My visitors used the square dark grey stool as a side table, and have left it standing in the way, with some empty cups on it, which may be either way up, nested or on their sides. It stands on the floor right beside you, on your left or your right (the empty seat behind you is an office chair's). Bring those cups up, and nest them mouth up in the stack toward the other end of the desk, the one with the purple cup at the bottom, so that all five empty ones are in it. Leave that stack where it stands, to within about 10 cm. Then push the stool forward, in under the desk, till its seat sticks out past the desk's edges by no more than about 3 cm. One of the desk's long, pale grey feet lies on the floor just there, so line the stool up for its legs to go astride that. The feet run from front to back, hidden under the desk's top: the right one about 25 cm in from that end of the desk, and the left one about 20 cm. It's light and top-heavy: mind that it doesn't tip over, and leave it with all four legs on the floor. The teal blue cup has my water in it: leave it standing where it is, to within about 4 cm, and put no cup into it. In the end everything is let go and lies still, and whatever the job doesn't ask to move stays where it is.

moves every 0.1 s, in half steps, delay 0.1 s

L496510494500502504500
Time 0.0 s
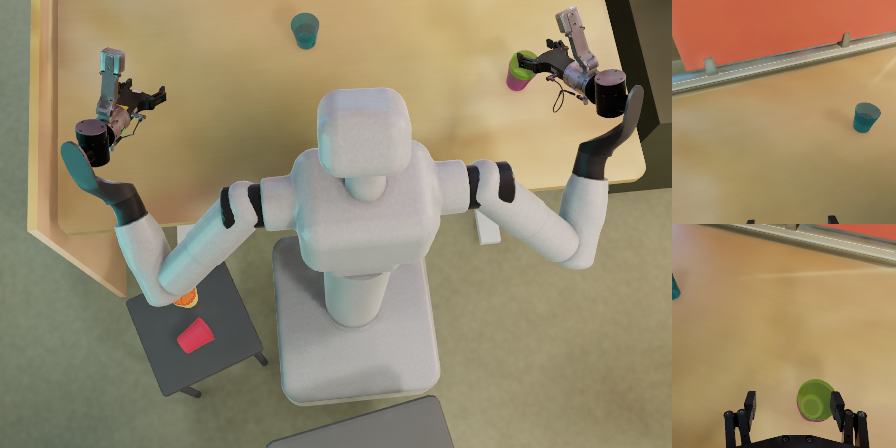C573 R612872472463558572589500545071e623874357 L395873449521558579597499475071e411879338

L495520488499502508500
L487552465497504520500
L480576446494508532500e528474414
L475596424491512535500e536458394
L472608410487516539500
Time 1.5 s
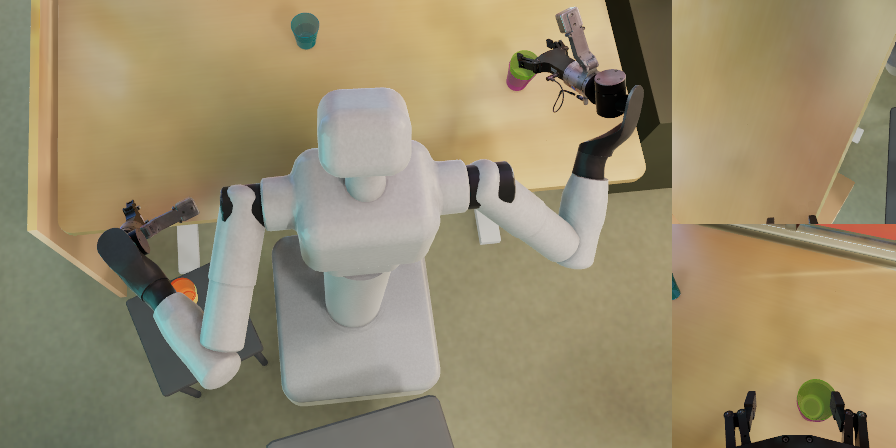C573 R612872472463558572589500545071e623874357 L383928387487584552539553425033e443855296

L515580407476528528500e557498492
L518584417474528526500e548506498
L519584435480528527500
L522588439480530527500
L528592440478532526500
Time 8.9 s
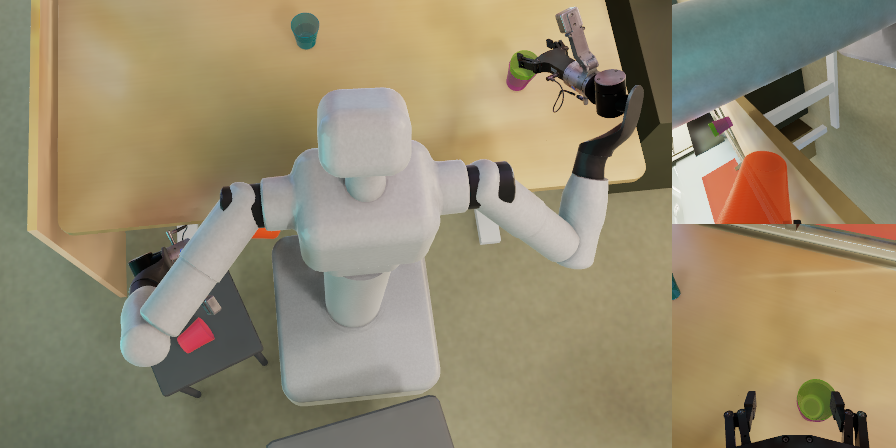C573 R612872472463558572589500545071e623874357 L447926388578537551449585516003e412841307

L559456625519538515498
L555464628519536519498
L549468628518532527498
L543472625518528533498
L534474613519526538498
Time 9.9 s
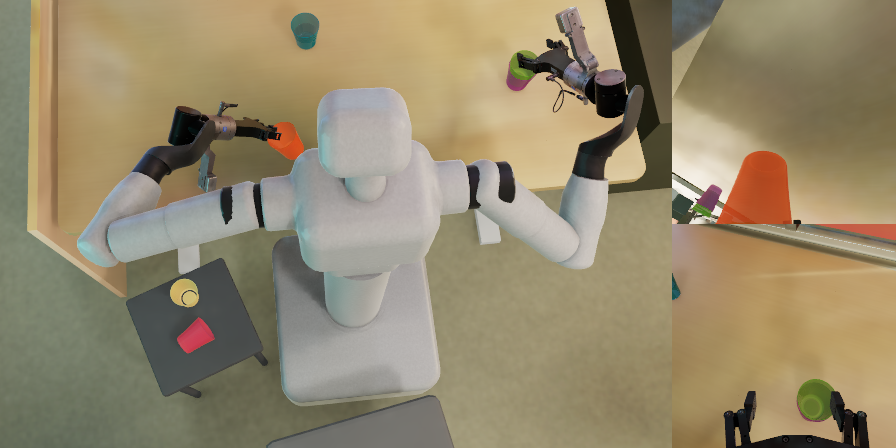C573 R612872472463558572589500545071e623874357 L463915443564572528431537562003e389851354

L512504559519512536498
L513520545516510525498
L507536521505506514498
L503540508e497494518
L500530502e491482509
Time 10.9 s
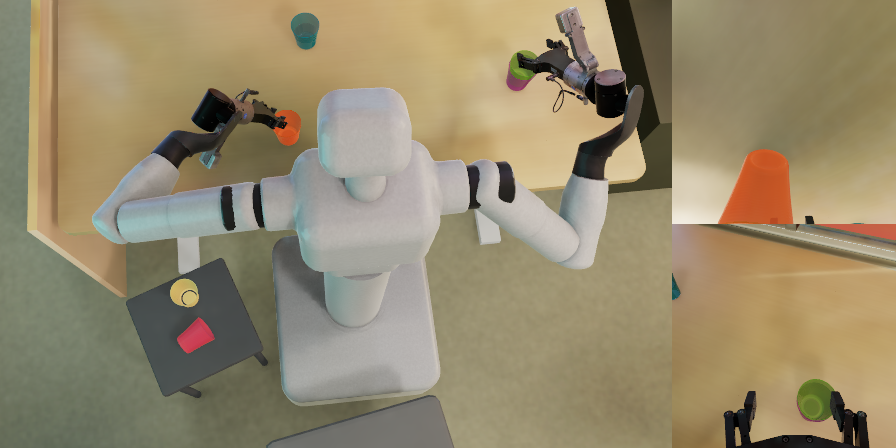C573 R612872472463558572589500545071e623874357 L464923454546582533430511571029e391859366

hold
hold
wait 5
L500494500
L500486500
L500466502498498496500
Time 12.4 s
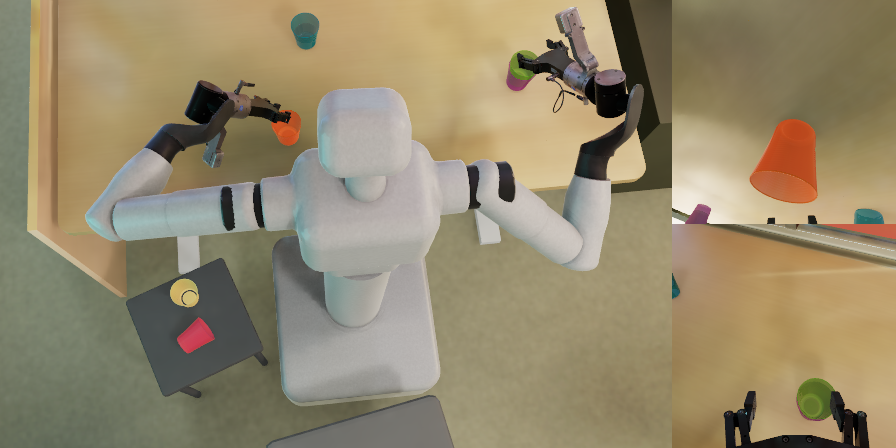C573 R612872471463559572589500545071e624871355 L469911452560575527431531566032e390855366

L533488460468486446500
Re511482487 L533488458468484444500
Re511482487 L527494454468482446500
R502504498 L522498449468484446500
R496500500 L514504443466482447500
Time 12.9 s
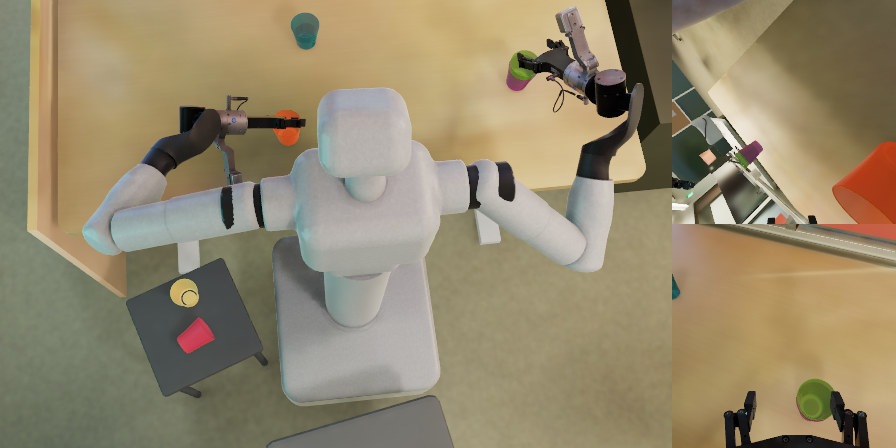C573 R612872472463559572589500545071e625869354 L480906441589541521454578543032e389854359

R494502502 L509510436466480447500
R466512504500488500500 L501518428464478449500
R437520505500478502500e512484501 L494524423461474451500
R401532505500468502461 L482530418459472457500
R379546503498462500461 L476534412457470459500
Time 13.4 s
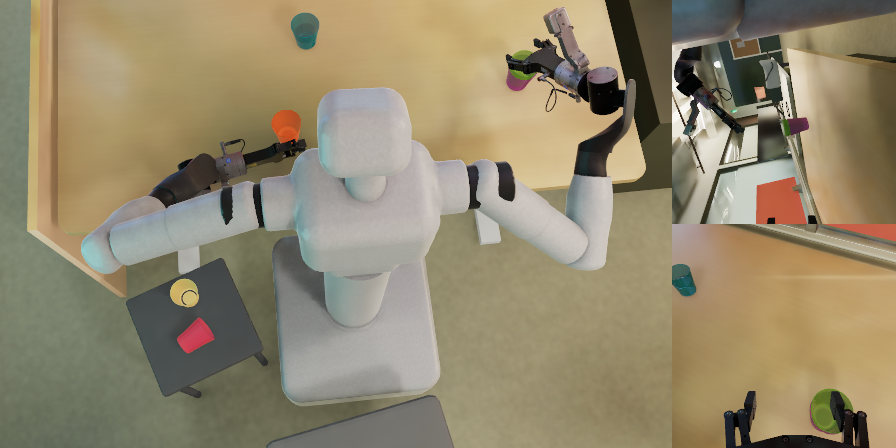C573 R603875472455558568584500555065e626868356 L481907425594504534493599509032e390853350

R362548500496456502473 L467540409454466465500
R360544498498456500492 L461546407452466468500
R362542492498458500500 L455554404450466476500
R361538486498458500500 L451562408449464480500
R365536478498458498500 L444572410449464484500
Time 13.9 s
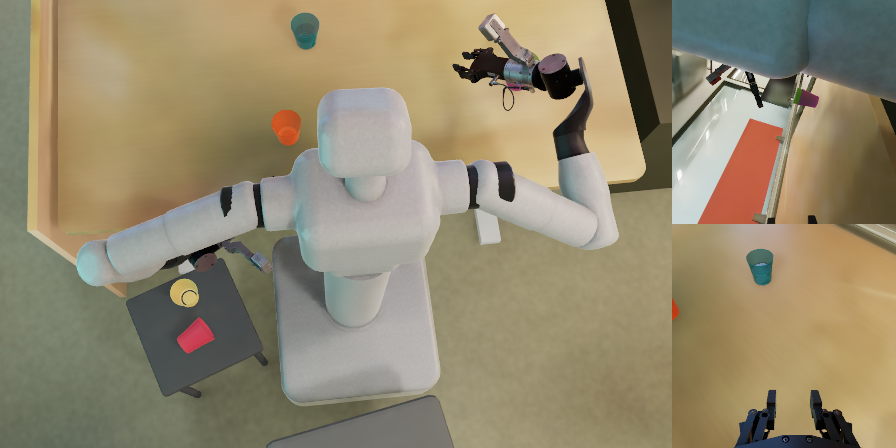C573 R569887471434560546557501582033e631865366 L471916404578497563526593473032e390848342

R368534474500460496500 L440580415449464488500
R370530468502462494500 L436584419449466490500
R368524464502462494500 L431586423448468492500e515494459
R367520460502462494500 L425588426450470494500e515492461
R365518456504462494500 L417588430452468497500
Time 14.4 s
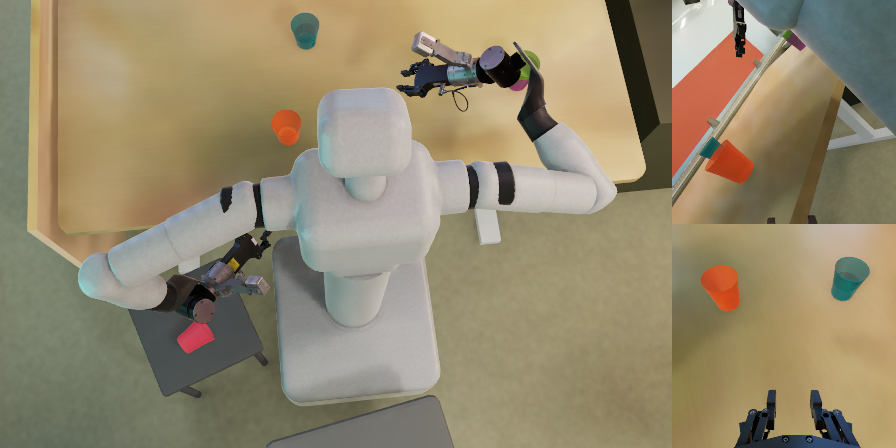C573 R536897463427565520524497597033e629865386 L454937385555523580548569446032e393846334

R365516452505462492500 L415586432452470497500
R363516448505464492500 L415582430452470497500
R364514446507464490500 L411580427454472497500
R366516442507464488500 L411578427456474497500
R366516440507464486500 L407574429458472499500
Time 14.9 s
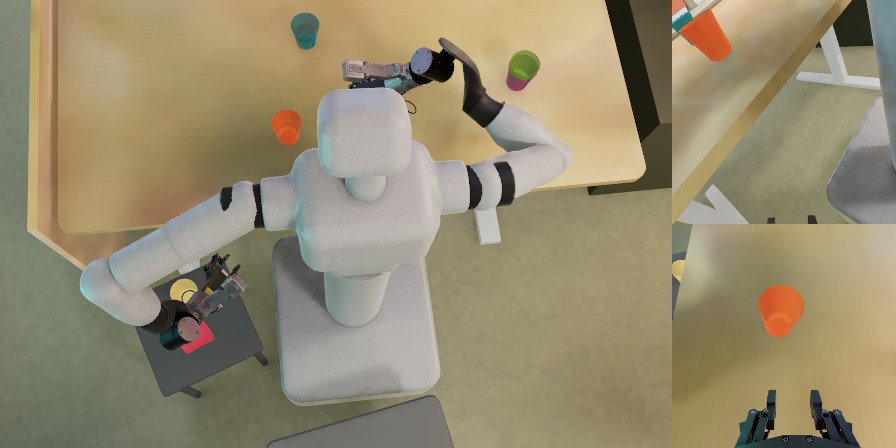C573 R502903451432573500490491599033e612874408 L432959367534556575568541439032e394845331

R368518438509464485500 L407570433460472499500
R390514446509470487500 L407568431460474499500
R411510453505478490500 L407564433462474499500e507508490
R448506472500488494500 L422550444470480500500e509508489
R477504484e484482521 L435538459478482500500
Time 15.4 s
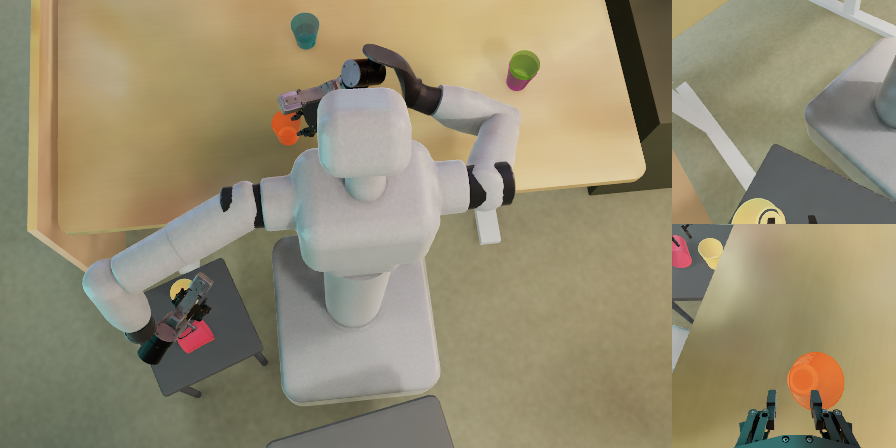C573 R476906439443582490464486592033e588873426 L409977349519580556583517447032e395847330

R492504495e503484512 L459522479488490501500
R500504498 L481510491496496502500
R500504496 L492504493
R500504496 L496502498
R500502496
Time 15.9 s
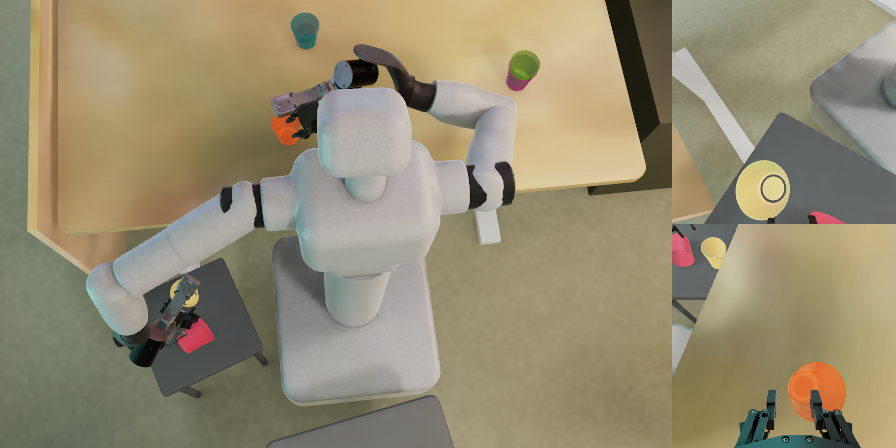C573 R474906439444582490463486592033e586871429 L402981345515585551587513452032e396848329

R500502496
R500502496
hold
hold
hold
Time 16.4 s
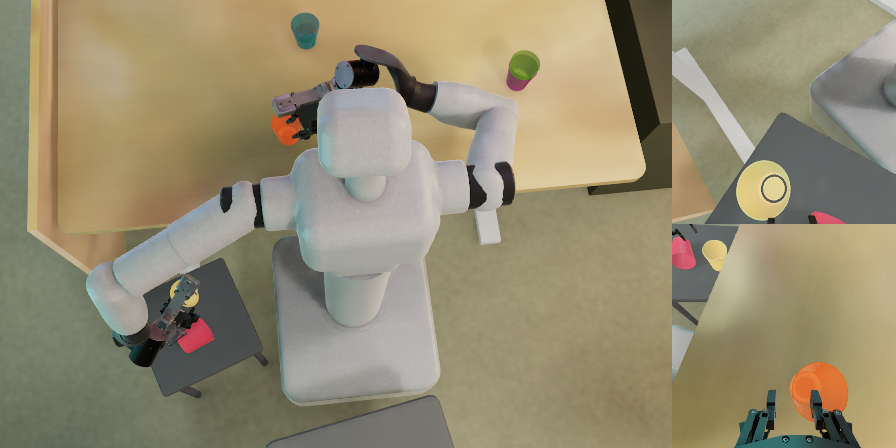C573 R474907438444582489463487592033e586871429 L402981345515585551587513452032e396848329

hold
R496506500 L502504504
R494514500 L503510508
R490534501 L510524525
R486550503 L515536537
R488556501 L517542545
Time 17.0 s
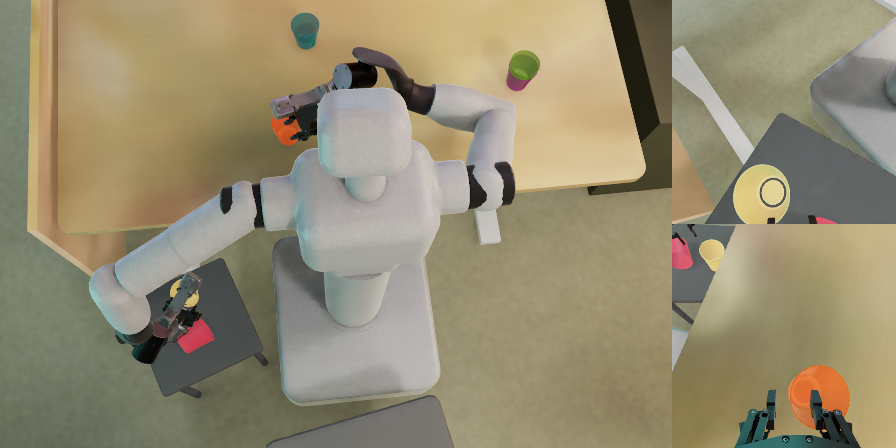C573 R472911439443581489463486592033e586872428 L403985348515585550587513452032e397851329

R490556501 L515546543
R494550502 L508548531
R498544502 L501546518
R498530502 L497538510
R500520502 L497532508
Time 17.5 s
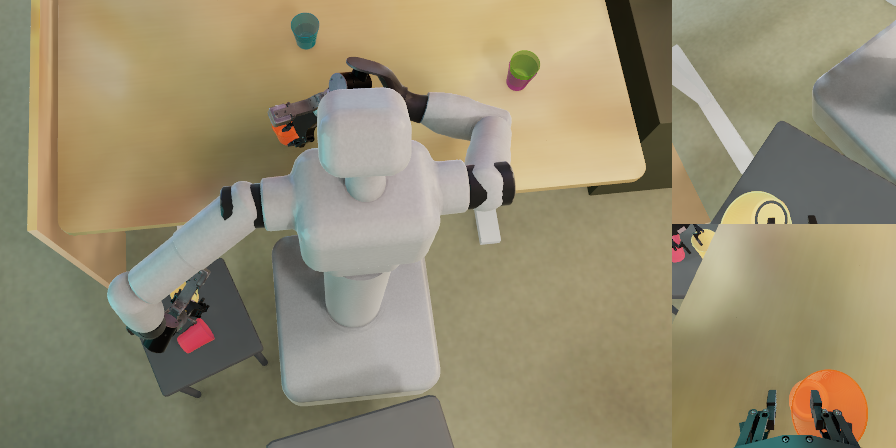C573 R470922440443582489463487592033e584876425 L405996355515585550587513452032e402861328

R500510500502498500467 L498520504
R500506500502498500467 L498512502
R500504500500500498480 L500504502500500500468
L502500502500500500468
L502500500500500500481
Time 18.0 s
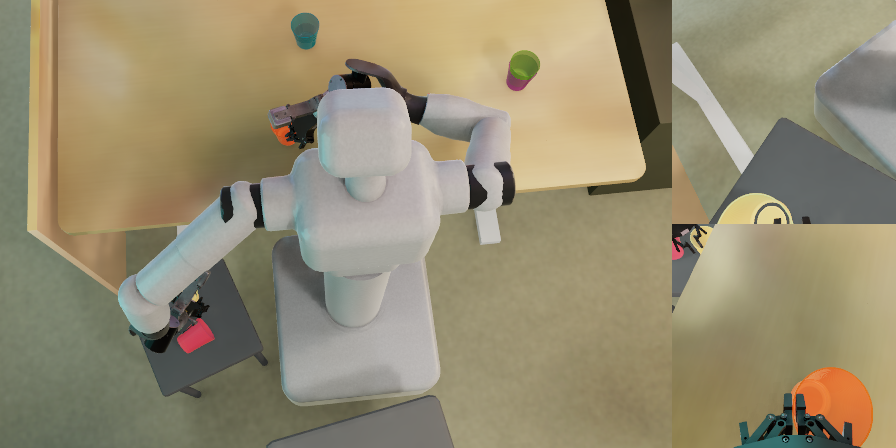C573 R470924440443582489463486592003e584877425 L404999355515585551587514452011e405866328

hold
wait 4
R502498500
R502496500
R504478500 L500492500
R504460502500502502497 L500486500
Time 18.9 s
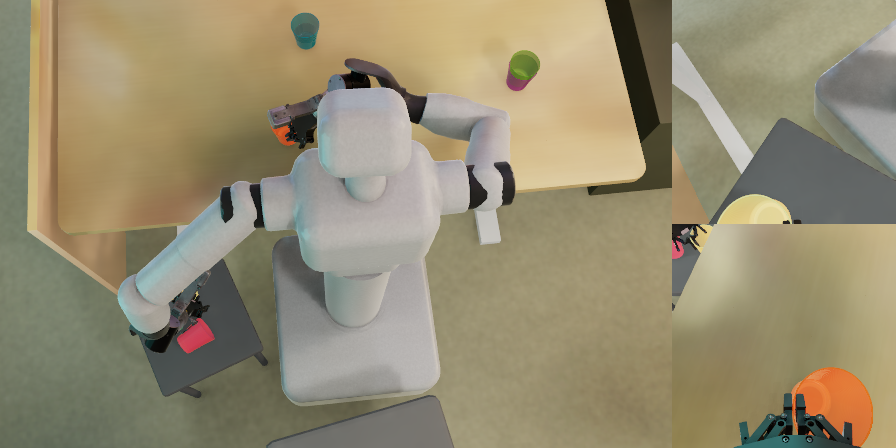C573 R471924440444582489463487592003e584876425 L405999355515585551587514452003e404865328

R521440520497514508497 L498466502
R542434533495524512497 L498448504
R574440552495536516497 L498440502
R596446561493544520497 L500440500
R611454566491546517497 L500458500e482456503
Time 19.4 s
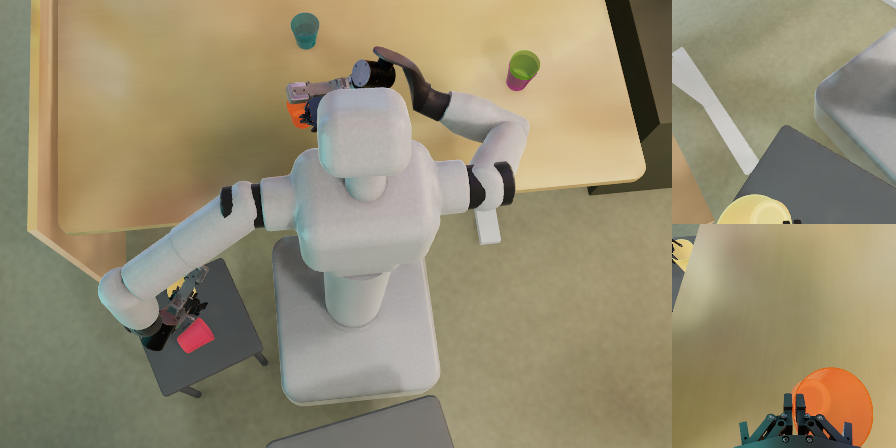C573 R482910448436577498484489598003e595876420 L405989355514585551587514452003e399855329

R616458563491544517497 L500478500e492476497
R622460561493544516497 L500492502
R628462559493542514497 L498496504
R630464554495538510497 L498498506
R633466552497536508497 L498498506
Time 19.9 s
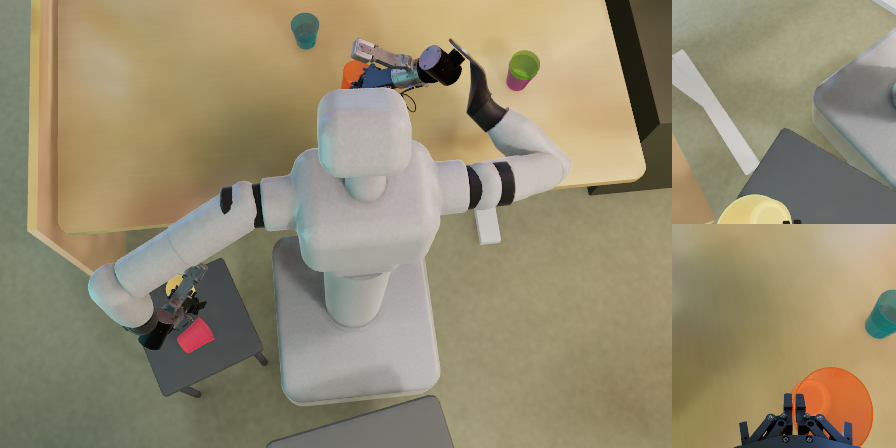C573 R513900464430568519524497597003e615876401 L405985355515585550587513452003e396850329

R635470546500534506497e547480427 L498500506
R637472542500532502497e541478433 L498500504
R636474534500530498497
R638474534502528494497
R640480530501526492497
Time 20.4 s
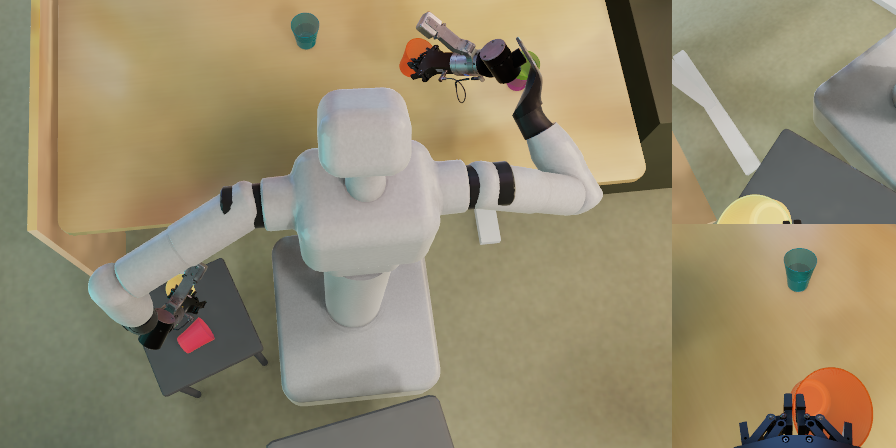C573 R547893475437567538551499586003e627870384 L405985355515585551587513452003e396850330

R642482528501524490497
R645488525501524486497
R645492521499522484497
R643500514495520482497
R645504513493520479497
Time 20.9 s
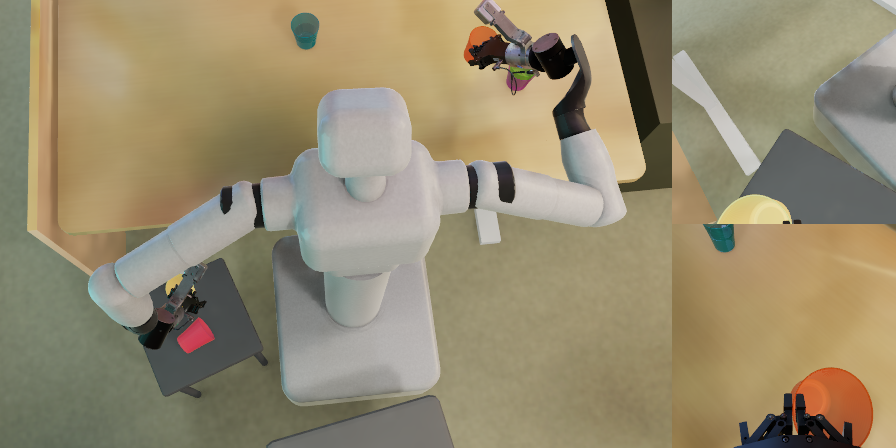C573 R584890482454574549567492574003e634860375 L405985355515585551587513452003e396850330

R626508507493516481497
R608512506493514483497
R568508503497508490497
R534502502
R510500501
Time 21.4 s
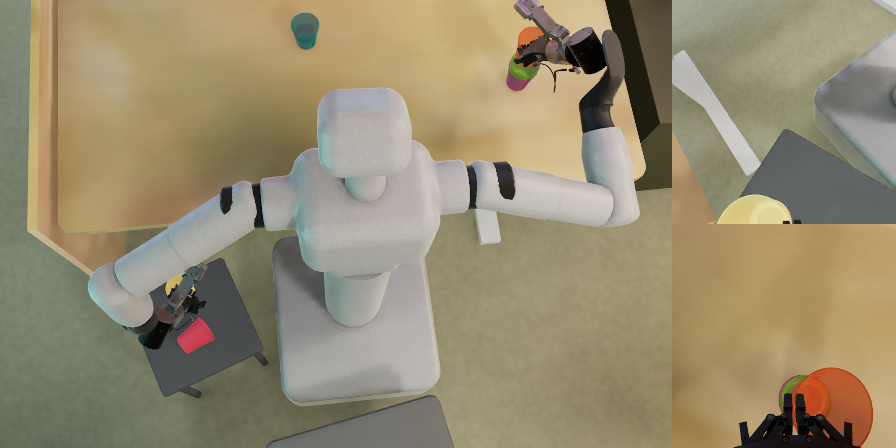C573 R610893483470582550574487566003e637853373 L405985355515585551587514452003e396850330

Re504488500
R498496500e504488500
hold
R498496502
R496494502
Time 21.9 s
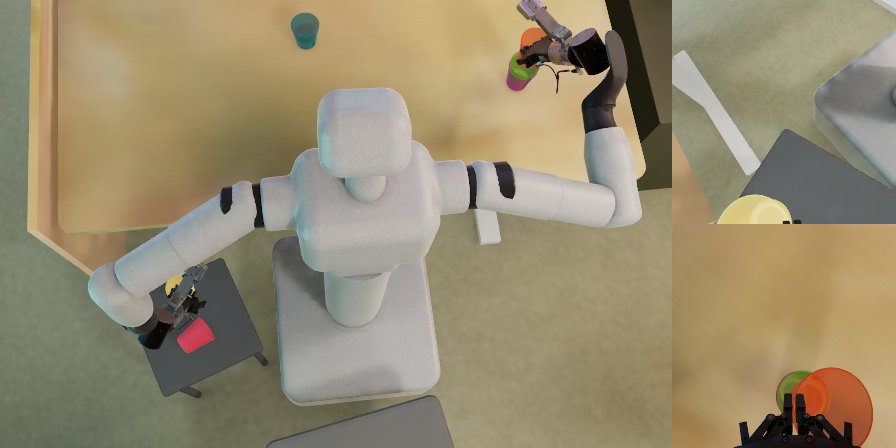C573 R612893483471582550574487566003e638851372 L405985355515585551587514452003e396850330

R496496502
R498496502
hold
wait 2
R500506500 L508494503498502494498
R502510500 L516488503499504488498
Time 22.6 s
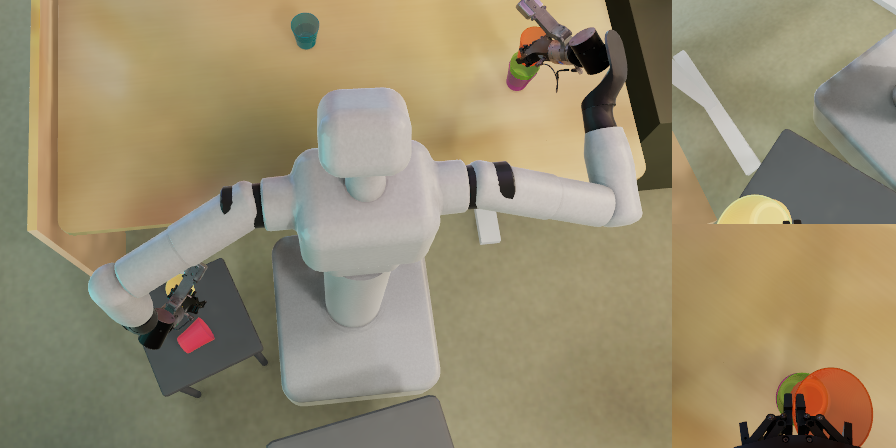C573 R611893484470581550574486566003e638851372 L405985355515585550587513452003e396850330

R502530498498502502497 L545470509500510472498
R504546498 L570456509499516460498
R500556496498500504497 L585440510500520452498
R500558498 L595432511502522448498
R502556498 L599424513504524448498
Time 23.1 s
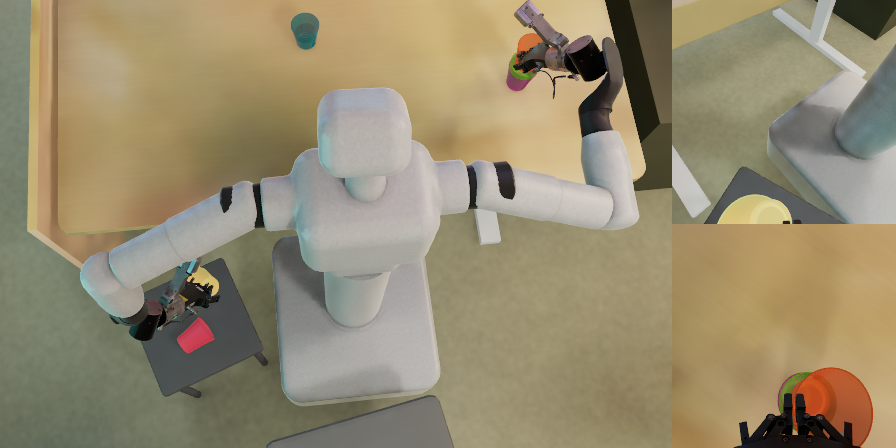C573 R611902484469581550574487566003e637854372 L421974358548575546580485442003e393847334

R500550498 L599420513504526448498
R500538498 L597414515508526450498
R500528498 L595408519509526453498e500500502
R502516500 L591402521511530455498e498498502
R502510500 L586398528513530457498
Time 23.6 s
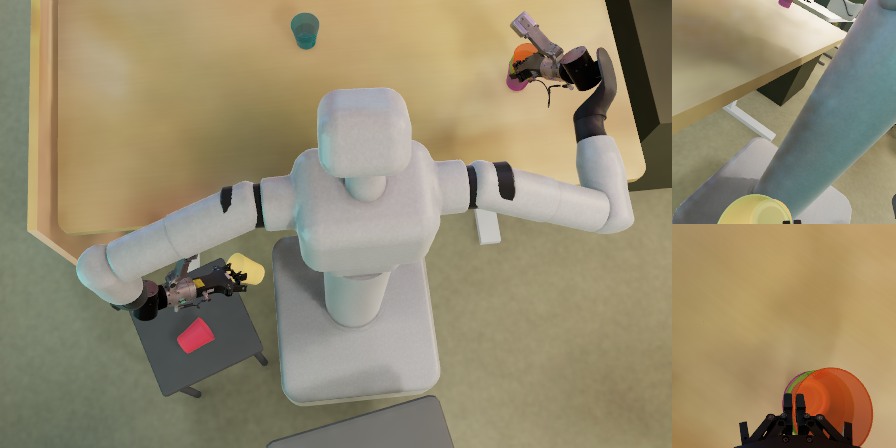C573 R611911483469581550574488566003e636856371 L446952361585542532549458424003e391846338

R502504500500500500523 L581394538517530461498
R500502500500500500523 L579392546521532463498
R500498500500502500517 L569396565522534472498
R500494500 L560400583522532480498
R502474498 L551412604523528492498
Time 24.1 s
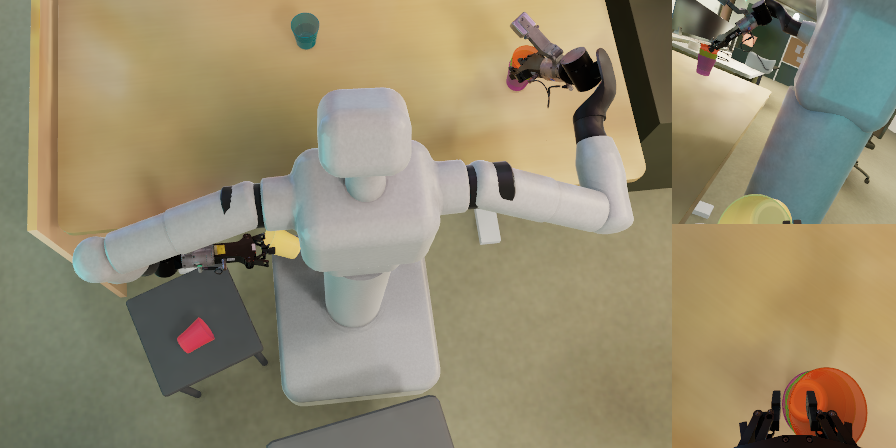C573 R612911484469581550574488566024e636856371 L465926372599510509512460409003e389846343

R502458494 L544424615524526500498
R505442490 L539440627525522512498
R507436486 L540454633525516520498
R509452489 L538464635522510528498
R507470492 L536470635522504534498
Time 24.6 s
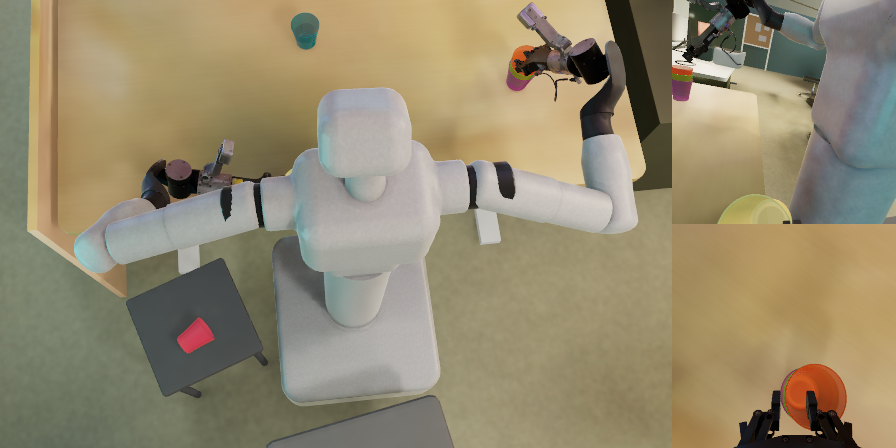C573 R613899482469581550575488566024e637854370 L476913402597520491496476403003e389849351

R504488494 L531474631521500540498
R502498498 L527478624521498544498
L523484618523494548498
L522488614522490550498
L518498606520488550498
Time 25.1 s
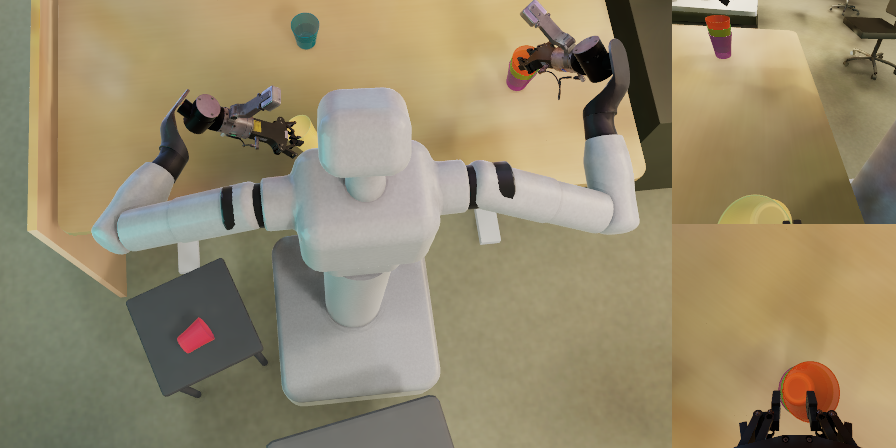C573 R613896481469581550575488565024e637853369 L480911434580561501507492401003e392860364

L519504600520488550498
L518520582519488543498
L519530566515490535498
L514544533507496521498
L511548513503500508498
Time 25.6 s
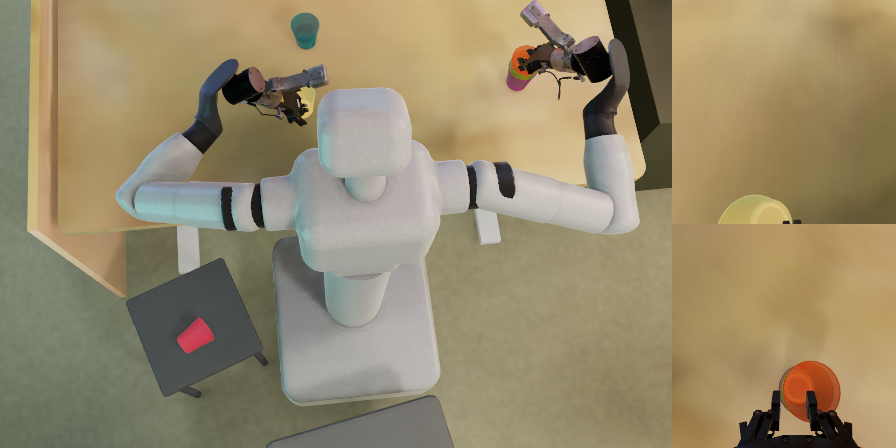C573 R613896481469581550575488566024e637853369 L482918456548585520518513402003e399868382

L502540502
L504530494
L502516496
L502508494
L502504496498500500530
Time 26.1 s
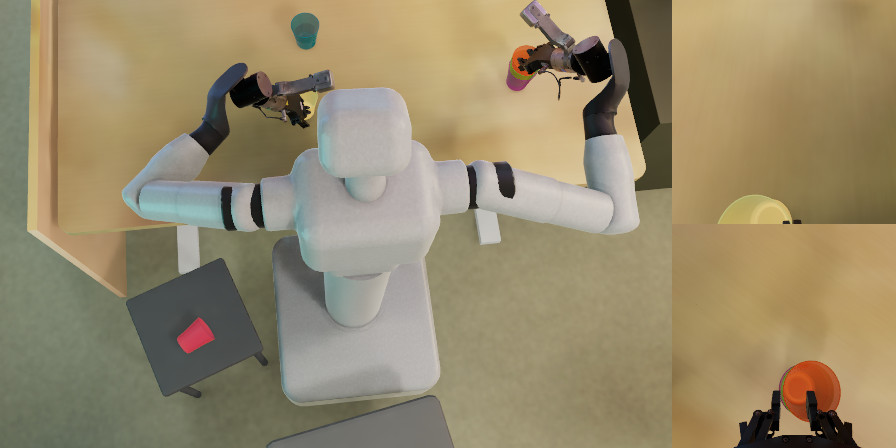C573 R613896481469581550575488566024e637853369 L483924458546586521518514403003e402870383

L502504496498500500530
L500502496498500500523
L500500496500500500506
hold
hold
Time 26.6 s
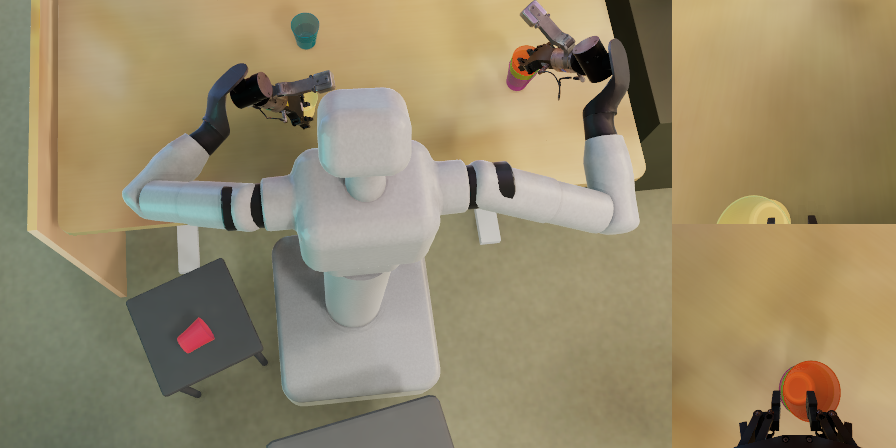C573 R613896481469581550575488566024e637853369 L483925457546586521518514403032e402870383

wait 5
L500494500
L500486500
L502468494498500498500
L503452488498498496500
L506456474497492482500
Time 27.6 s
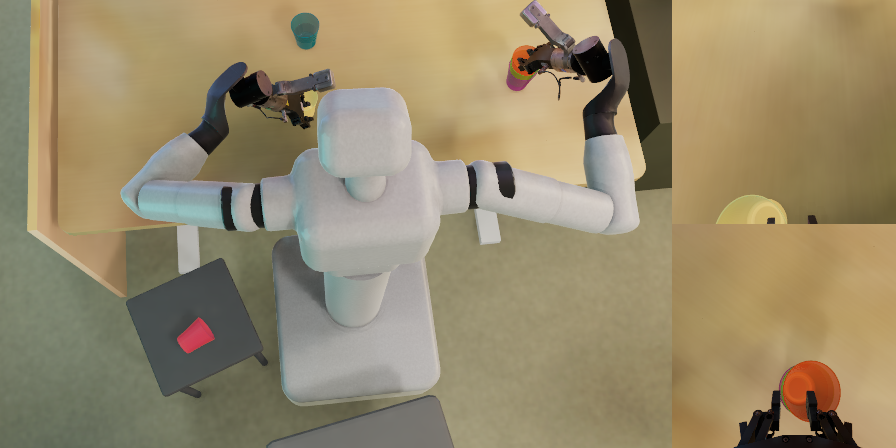C573 R613896481469581550575488566024e637853369 L483921456547586520519512403032e401870381

L509468461494486469500
L506494440491482461500
L507506428491480455500
L500518414489482455500
L499522408491486457500
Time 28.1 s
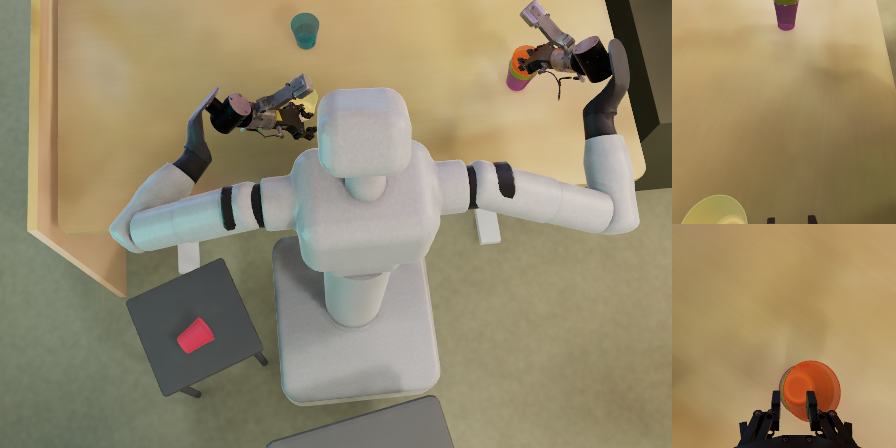C573 R613896481469581550575488566024e637853369 L487915443570567524534499406032e397868362

L493526397495490464500e494452385
L492528389496492468500e500448394
R482504499500496500500 L489530381496492470500
R464506499500492502500 L483532374498494474500
R420510496502482504507 L476538366497494482500
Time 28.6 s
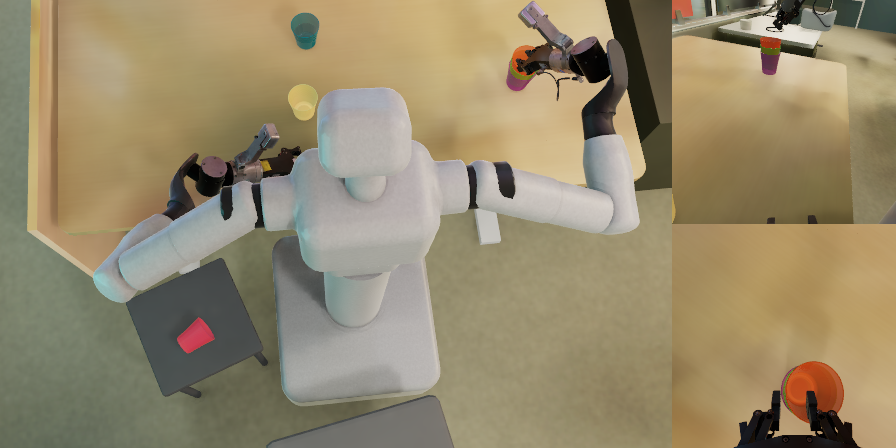C573 R611897480469581549574488567024e637853370 L486918418586541530538487409032e396856335

R388516496504476506507 L472542364497494486500
R364520490504472506505 L464546361495496490539e529458430
R359518486504470506500 L458552363492496495539e535466434
R353512479504466506500 L449562374492496505526
R355510477504466504500 L443568380489496511508
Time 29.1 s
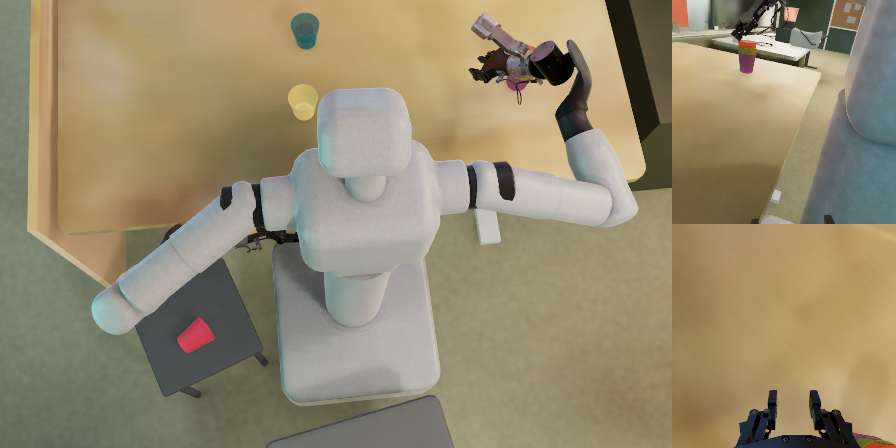C573 R581903478455579542558490581031e636855375 L478929384589533532539483410066e401844320

R355506475504466504500 L429578395487498517500
R356502473504464504500 L421588406484498523500
R354498473504464504500 L413592421484500529500e522502478
R352496471504464502500 L409592425484500531500e524508476
R350494469504464500500 L400590435483498535500
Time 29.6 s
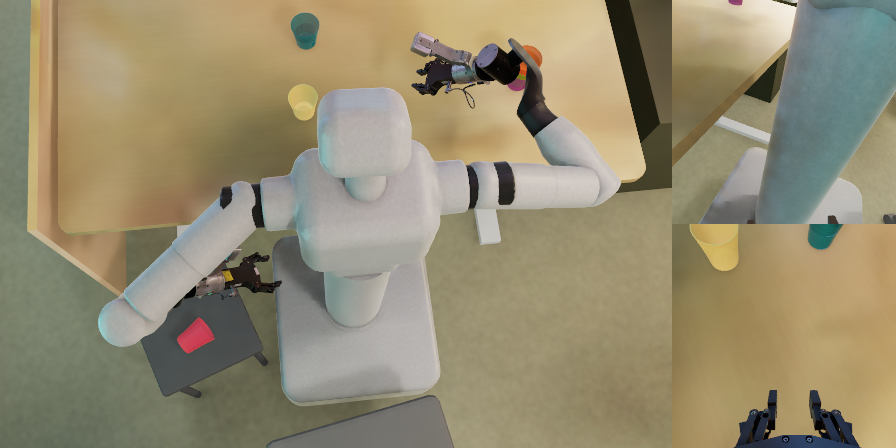C573 R546907470443577527531490595031e630862389 L459950359581553527542480412070e405841313

R350494469504464500500 L396588438481498539500
R350492467504462500500 L394580442483498543500
R354494467502462496500 L392576442483498543500e521508482
R354494467502464494500 L390570440483498545500e528508478
R354492467505464492500 L386566444484496549500
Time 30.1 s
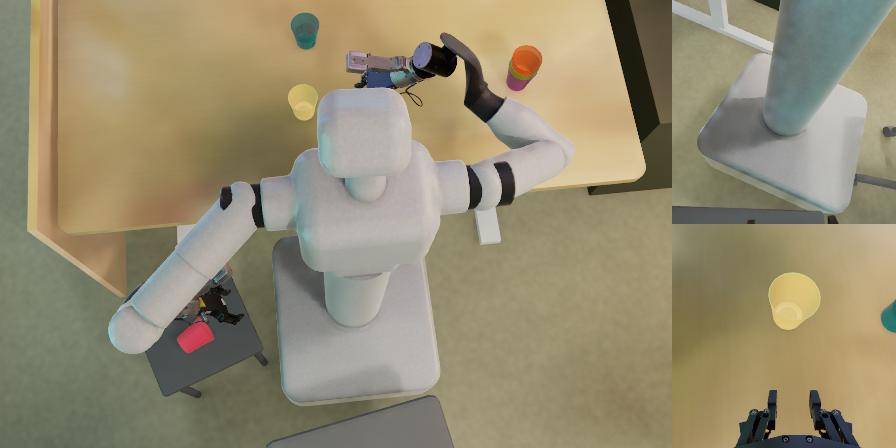C573 R509908461439579509499489599031e613872410 L432971343555582516550483415070e409842310

R376492471505468492500 L386556444486496551500
R396492474504474494500 L388550442486498551500
R437494485502486496500 L405538449487498543500
R467494492502492498500e478480526 L423530456489496535500e529518484
R488498501e497480518 L456518473494498522500e527516484
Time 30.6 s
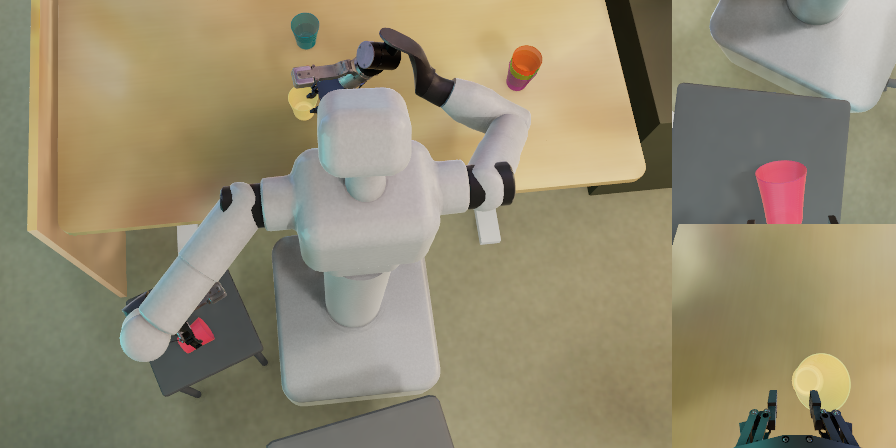C573 R485907455443582498478487597031e593872425 L404984329514599504555496417070e413844307

R498498502 L479508488499496510500
L490504497
L494502498
hold
hold
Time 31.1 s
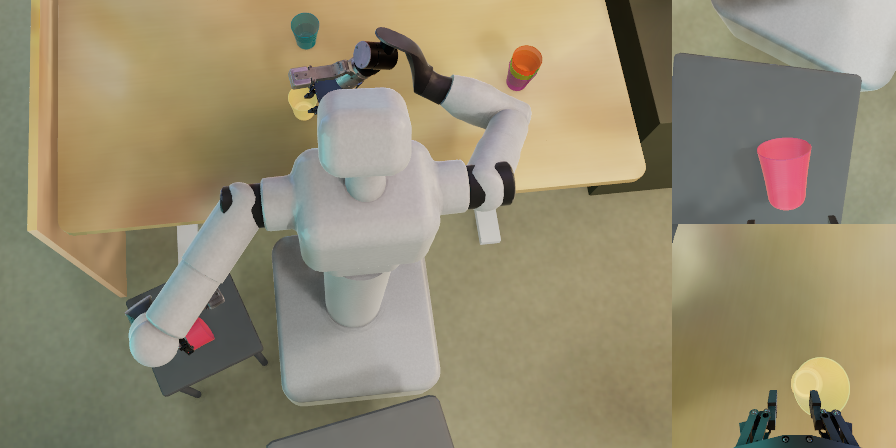C573 R484907455443582498477486596031e593870427 L400986326507600503556499417070e416846305

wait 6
R496506502 L502506500
R494512502 L502514500
R486532503 L504532502
R480550505 L504548504
R482558503 L503554508500502500500
R486560503 L504552506
